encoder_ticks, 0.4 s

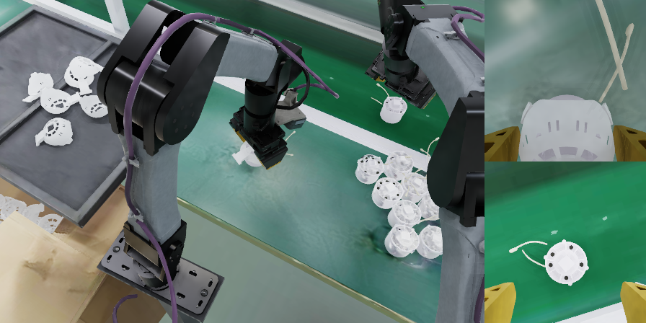R joints 27 136 124 -57 22 44, 512 -39 106, 47 -19 -86, -36 -93 1, 72. L joints -10 103 63 -50 0 21, 298 181 28, -1 1 -100, -51 -86 0, 61. Camera -133 8 698, 49 24 -84, 43 -90 0
2356,3595,3462,1397,2301,2545,72,1939,3225,2760,1482,2045,2285,61

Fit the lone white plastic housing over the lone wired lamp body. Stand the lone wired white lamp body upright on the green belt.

2356,3595,3462,1397,2301,2545,72,1940,3227,2751,1497,2045,2285,83
